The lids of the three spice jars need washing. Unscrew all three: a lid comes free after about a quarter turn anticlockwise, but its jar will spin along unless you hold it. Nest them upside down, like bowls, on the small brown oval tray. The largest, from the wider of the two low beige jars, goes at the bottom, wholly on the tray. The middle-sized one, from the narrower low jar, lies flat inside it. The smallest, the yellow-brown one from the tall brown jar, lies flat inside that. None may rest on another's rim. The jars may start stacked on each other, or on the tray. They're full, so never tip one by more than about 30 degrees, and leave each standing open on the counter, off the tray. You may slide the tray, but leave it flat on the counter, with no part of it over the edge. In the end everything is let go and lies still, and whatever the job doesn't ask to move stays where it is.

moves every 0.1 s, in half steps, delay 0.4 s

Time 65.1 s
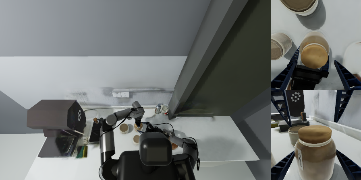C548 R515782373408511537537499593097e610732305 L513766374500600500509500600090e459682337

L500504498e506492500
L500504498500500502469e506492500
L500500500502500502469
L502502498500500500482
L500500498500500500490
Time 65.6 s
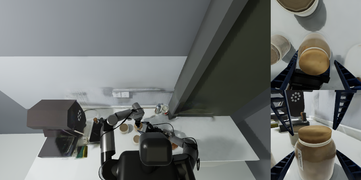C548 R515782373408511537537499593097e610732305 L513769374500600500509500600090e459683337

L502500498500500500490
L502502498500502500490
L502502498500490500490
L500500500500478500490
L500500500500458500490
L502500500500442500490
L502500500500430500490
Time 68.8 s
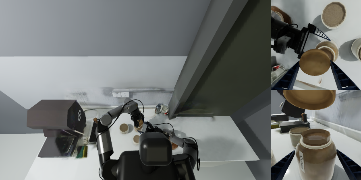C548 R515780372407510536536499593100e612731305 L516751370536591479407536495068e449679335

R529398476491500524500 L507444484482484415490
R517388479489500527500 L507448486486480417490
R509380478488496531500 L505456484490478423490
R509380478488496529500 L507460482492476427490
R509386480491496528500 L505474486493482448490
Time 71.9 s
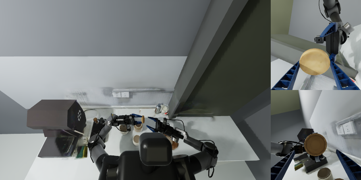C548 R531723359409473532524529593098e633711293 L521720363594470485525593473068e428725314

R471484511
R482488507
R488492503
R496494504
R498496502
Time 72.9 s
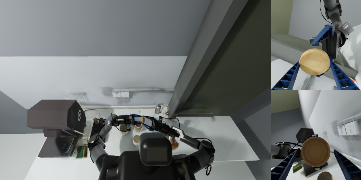C548 R522720362409473532524529593083e631714297 L521720363594470485525593473068e428725314

R500498502500500500488
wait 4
L500500500500500500514
L500500500500500500513
L500500500500500500509
hold
hold
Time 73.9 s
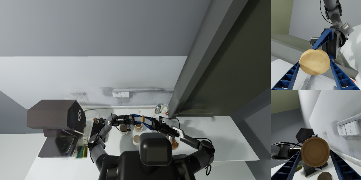C548 R522720362409473532524529593069e631714297 L521720363594470485525593473070e428725314

hold
R504502498 L488502501
R508504496502500498490 L476504503
R537524488511498489490 L468480506500498500521
R563542479517496479490 L464454508500498502521
R585560478518494469490 L478440505500500500511
R594566473518492465490 L492440502
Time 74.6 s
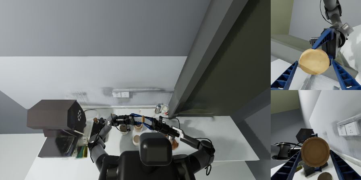C548 R523720362409473532524529593069e631713296 L520720363594470484525593473080e428724314

R597570475516492463490 L498462498
R598568473514492461490 L498486500
R598570473510490458490
R598572473508490456490
R593570475504490456490
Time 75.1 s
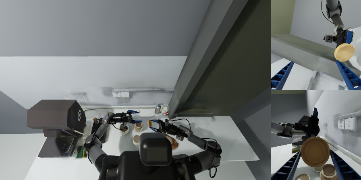C548 R540731356403490523522509597069e636702292 L515709364594470485525593472100e423720313

R589566475502490456490
R591568475500490454490
R596572473499490452490
R598576473497492450490
R598578473495492448490
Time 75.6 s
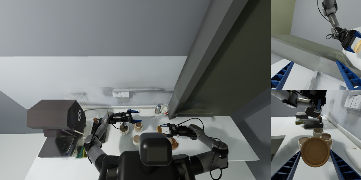C548 R565750349404526514513495599069e640690289 L515708364594470485525593472100e422719313

R591576475493494448490
R585576476493496450490
R547570480494496466490
R515564489495496480490
R490548493496498492490
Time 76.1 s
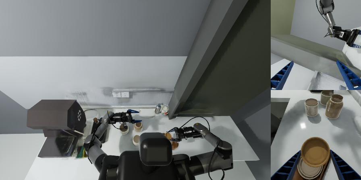C548 R589770341425566504501495600069e640683287 L515708364594470485525593473100e422719313

R482530497
R490514497
R496506496
R500504496
R500502496
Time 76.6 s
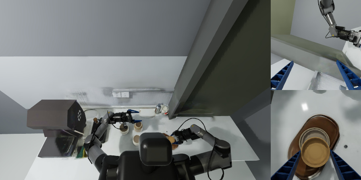C548 R597785338443582500499499600069e640684288 L515708364594470485525593473100e422719313

R500502496
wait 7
R494502500
R488502501
R478504501
R472506503
R476508501
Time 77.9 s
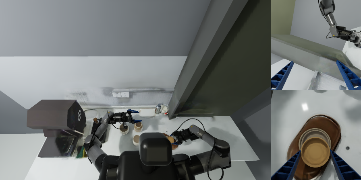C548 R596787338443582500499500600069e640685289 L515708364594470485525593473100e422719313

R482510501
R490512501
R496512502
R500508502
R500506502
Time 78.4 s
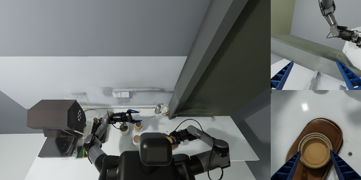C548 R592788338443582500499500600069e639686290 L515708364594470485525593473100e422719313

R500504500
hold
R500502500500500500514
R500500502502500500512
R500500502502500500508
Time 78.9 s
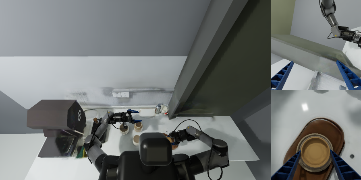C548 R591790338443582499499500600069e639688290 L515708364594470485525593473100e422719313

hold
hold
hold
hold
hold
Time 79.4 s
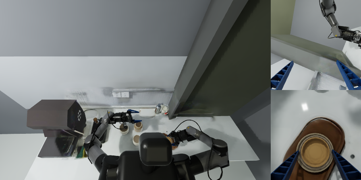C548 R591791338443582500498499600079e639687290 L515708364594470485525593473100e422719313

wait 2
R502492500
R504482500
R508458500
R508436502
R508424504500500500522
R504422502500498500522
R502438504502498500512
R500456504
R500478500
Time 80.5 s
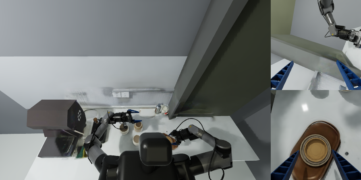C548 R592781338443582500499500600083e640682288 L515708364594470485525593473100e422719313

R500492500
hold
hold
hold
hold
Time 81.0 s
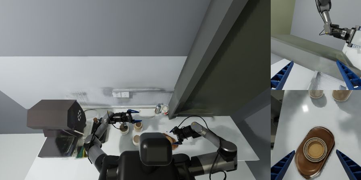C548 R593770338443582500498499600100e640674284 L515708364594470485525593473100e422719313

hold
hold
hold
hold
hold
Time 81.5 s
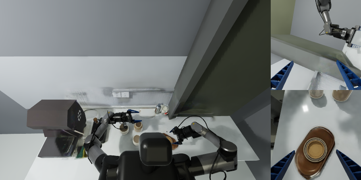C548 R593770338443582500498499600100e640674284 L515708364594470485525593473100e422719313

hold
hold
hold
hold
hold
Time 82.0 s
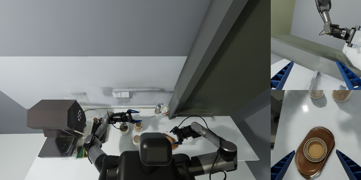C548 R593770338443582500498499600100e640674284 L515708364594470485525593473100e422719313

done
